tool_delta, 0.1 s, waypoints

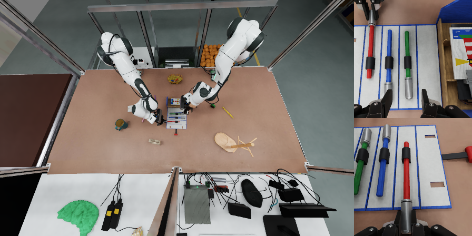R -152 1019 326, 59 81 -2, -5 1 -100, 17. L 43 936 410, -36 93 4, 7 -2 100, 45. Camera 1039, -2 94 33, 100 2 0

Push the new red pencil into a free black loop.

R516503517499499500483 L500548485502482498505
